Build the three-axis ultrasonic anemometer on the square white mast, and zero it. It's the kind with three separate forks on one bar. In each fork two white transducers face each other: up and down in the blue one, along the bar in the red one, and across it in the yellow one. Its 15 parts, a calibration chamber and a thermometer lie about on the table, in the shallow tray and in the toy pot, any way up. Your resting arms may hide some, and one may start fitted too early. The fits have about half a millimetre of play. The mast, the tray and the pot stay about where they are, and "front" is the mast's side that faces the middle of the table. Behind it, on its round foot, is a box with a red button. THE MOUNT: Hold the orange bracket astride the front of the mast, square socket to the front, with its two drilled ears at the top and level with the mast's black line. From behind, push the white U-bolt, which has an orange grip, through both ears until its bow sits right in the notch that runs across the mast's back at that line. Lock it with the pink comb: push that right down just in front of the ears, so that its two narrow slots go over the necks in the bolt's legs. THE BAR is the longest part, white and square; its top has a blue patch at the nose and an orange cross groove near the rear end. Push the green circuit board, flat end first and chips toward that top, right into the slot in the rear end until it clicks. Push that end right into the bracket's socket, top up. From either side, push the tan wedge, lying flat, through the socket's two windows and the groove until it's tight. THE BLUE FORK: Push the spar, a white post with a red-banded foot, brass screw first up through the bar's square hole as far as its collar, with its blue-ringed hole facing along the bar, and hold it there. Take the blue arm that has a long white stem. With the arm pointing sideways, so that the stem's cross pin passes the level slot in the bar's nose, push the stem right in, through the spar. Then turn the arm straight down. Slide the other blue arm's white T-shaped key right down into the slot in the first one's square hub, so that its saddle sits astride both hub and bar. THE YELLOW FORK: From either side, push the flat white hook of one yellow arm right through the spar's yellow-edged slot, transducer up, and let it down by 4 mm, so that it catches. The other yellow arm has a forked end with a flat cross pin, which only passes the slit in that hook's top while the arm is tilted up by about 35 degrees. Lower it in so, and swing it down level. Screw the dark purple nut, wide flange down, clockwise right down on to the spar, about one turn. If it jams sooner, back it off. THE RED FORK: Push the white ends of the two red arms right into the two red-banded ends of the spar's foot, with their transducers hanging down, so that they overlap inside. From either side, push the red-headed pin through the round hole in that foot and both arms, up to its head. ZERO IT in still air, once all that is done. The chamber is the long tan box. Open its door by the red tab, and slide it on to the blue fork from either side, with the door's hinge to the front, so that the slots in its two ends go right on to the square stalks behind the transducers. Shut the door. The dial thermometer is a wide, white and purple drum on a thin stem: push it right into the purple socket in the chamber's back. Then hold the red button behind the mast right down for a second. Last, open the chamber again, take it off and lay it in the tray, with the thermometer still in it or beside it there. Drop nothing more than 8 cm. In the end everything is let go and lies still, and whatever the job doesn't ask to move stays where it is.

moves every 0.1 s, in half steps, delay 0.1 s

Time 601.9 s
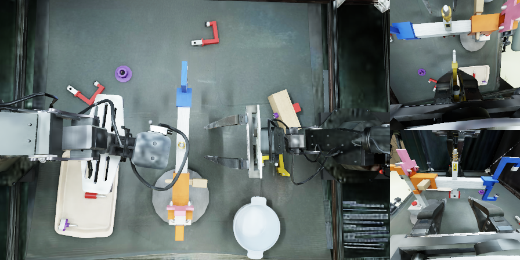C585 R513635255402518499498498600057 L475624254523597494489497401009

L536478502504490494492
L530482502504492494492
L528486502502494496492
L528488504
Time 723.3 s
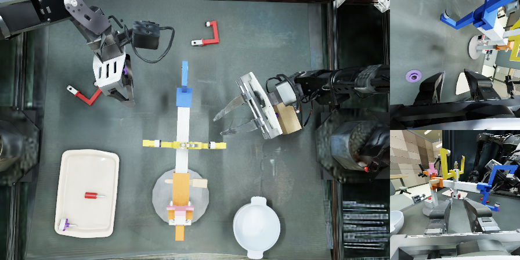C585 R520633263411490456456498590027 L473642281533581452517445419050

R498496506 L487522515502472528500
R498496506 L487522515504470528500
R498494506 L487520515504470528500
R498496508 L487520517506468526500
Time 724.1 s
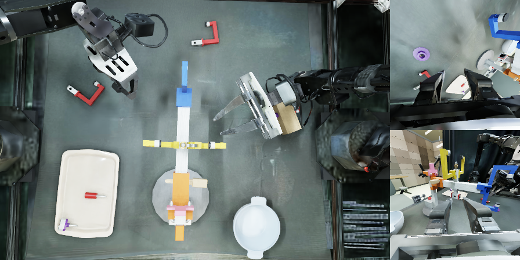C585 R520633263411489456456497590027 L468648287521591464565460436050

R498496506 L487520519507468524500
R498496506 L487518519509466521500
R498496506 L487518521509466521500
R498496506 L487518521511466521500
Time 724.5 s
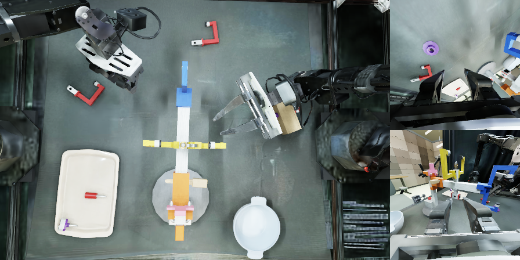C585 R520633263411489456456497590027 L466651290515594471583472452050

R500498504 L487518521511466519500
L487516521511466519500
L485516521511466519500
R500498504 L487514523513466517500
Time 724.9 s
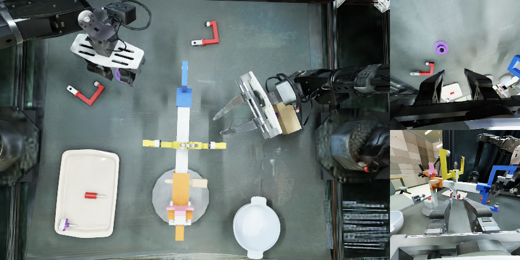C585 R520633264411489456456497590027 L465653293510597479595484472050

R500498504 L487516523513464515500
L489514525515464513500
L487514525515466513500
L489512515511480511500
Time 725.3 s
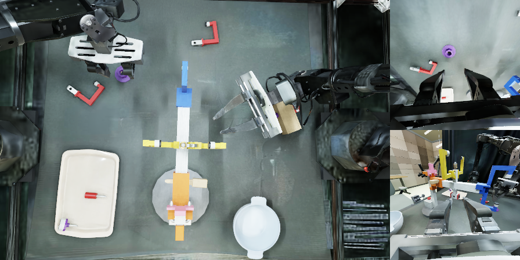C585 R520633264411489456456497590027 L463655297506599487600494496050

L491510513509482510500
L491510515508480508500
L491510517510478507500
L489510517511478509500
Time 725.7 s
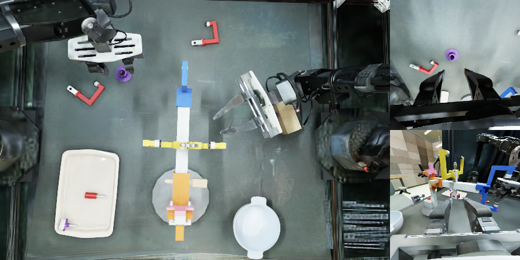C585 R520633264411489456456497590027 L462656300503600492599498510050

L489512517513476509500
L491510513508484508500
L492508506506494504500
L494506502
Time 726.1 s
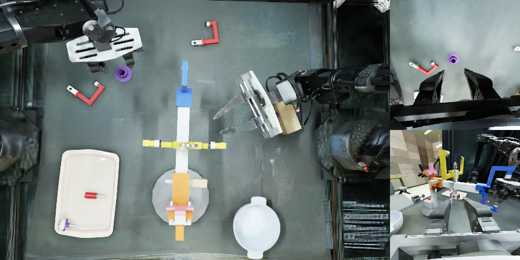C585 R520633264411489456456497590027 L462657302500600497597500524050

L494506502
L494504500
L494502502
L494504500
L494504500
L496504500
L496502502
L496502500
L496502500
L496502502
L496502500
L496502502
L496514502
L496524504502504502500
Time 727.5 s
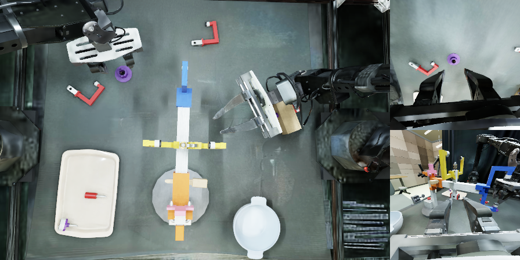C585 R520633264411489456456497590027 L462657302500600498597500524050

L494534504502506504500
L492536504502506504500
L492538504502506504500
L492532506
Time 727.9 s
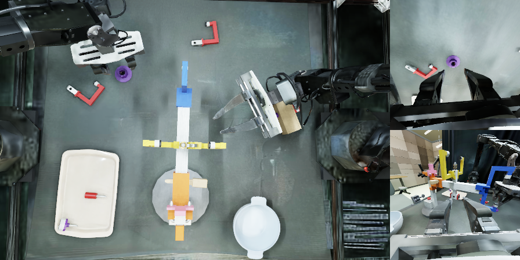C585 R520633264411489456456497590027 L462662303500600498597500523050

L490528505
L490522503
L492524502
L492520502
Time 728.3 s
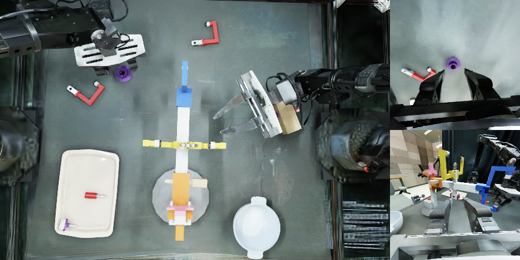C585 R520633264411489456456497590027 L462665303500600498597500522050

L492520502
L490520503
L492518502
L492512502
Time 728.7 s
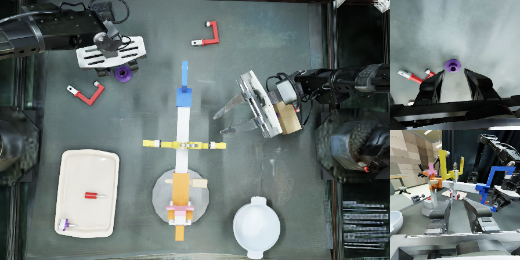C585 R520633264411489456456497590027 L462668303500600498597500522050

L490510501
L492506502
L490506503
L492506502
L492506502
L492506502
L492506502
L492504502
L492504502
L492504502
L492506502
L492506502
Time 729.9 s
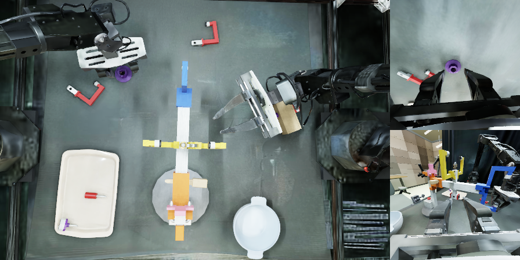C585 R520633264411489456456497590027 L462669303500600498597500522050

L494502502
L494502502
L494504502
L494502502
L496502502
L496502502
L496502502
L494504500
L496502502
L494504502
L494504500
L494502502
L494504502
L494504502
L494504502
L494502502
L494504500
L496504502
L494504502
L494504502
L496504502
L494504500
L494502502
L496502502
L494502502
L496502502
L496502502
L496502502
L494504500
L494502502
L494502502502502502460
L496502502502502502460
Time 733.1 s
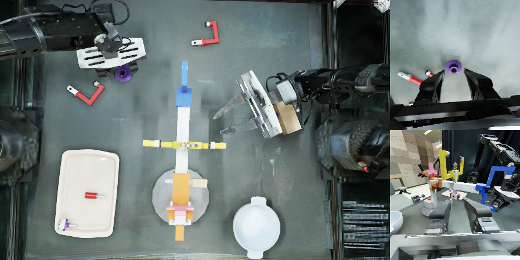C585 R520633264411489456456497590027 L462669303500600498598501522044

L496502502500502502463
L496502502500502502478
L496502500500502502478
L494502502500500502478
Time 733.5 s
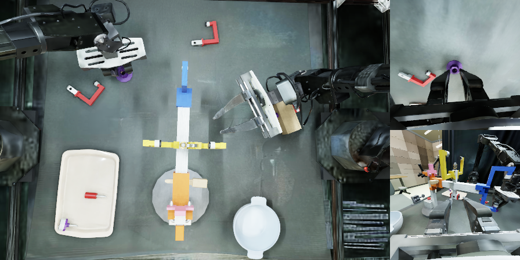C585 R520633264411489456456497590027 L461669303499600498598501521023

L496502502
L496502502
L496502502
L498502502
L496502502
L496504502
L496502502
L496502504
L496502502
L496502502
L496502502
L496502502
L496502502
L496484502
L498464502
L508442508502498500490
L521420517506494498490
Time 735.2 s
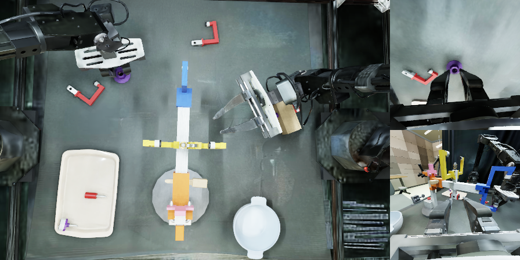C585 R520633264411489456456497590027 L460667302497600497598504521023

L531412522506488496490
L537408524504484496490
L541406524504482496490
L541406522504482496490
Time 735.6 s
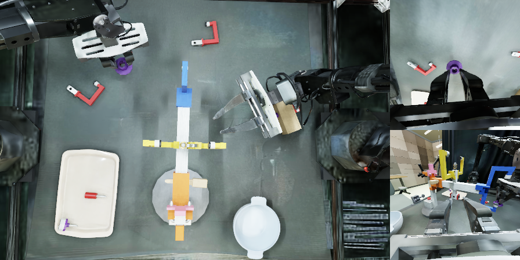C585 R520633264411489456456497590027 L465655305497600497596504529023

L541408520504482496490
L543408516504482496490
L545412511502482498490
L545416507502484500490
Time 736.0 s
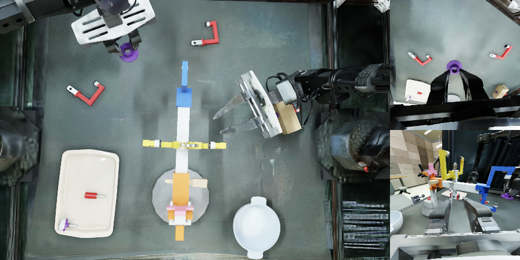C585 R520633264411489456456497590027 L471640308499600497591502540023

L546416503502484498490
L544416499502484498490
L546418495502484498490
L547420489502484500490
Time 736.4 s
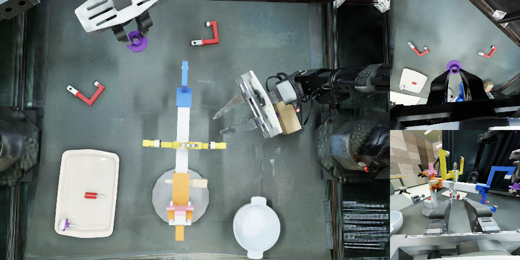C585 R520633264411489456456497590027 L478627309499600497587502550023

L549422481502484498490
L551422473502486498490
L552428461502488498490
L551430455502488498490
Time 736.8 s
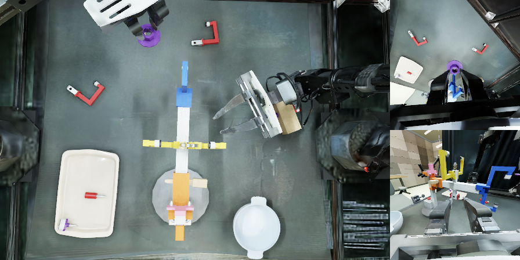C585 R520633264411489456456497590027 L487614306499600497581503559023

L549440445502490498490
L544448437502492498490
L527464456
L523472451502496498490
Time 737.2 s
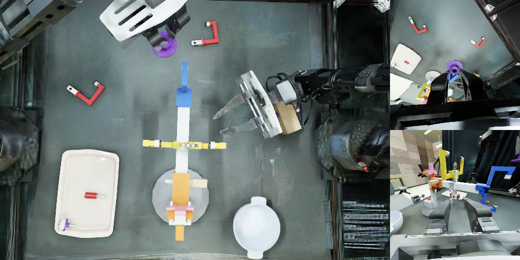C585 R520633264411489456456497590027 L495606297499600497577503563023

L525474440502494498490
L517478453
L516482439
L516482433500498498490
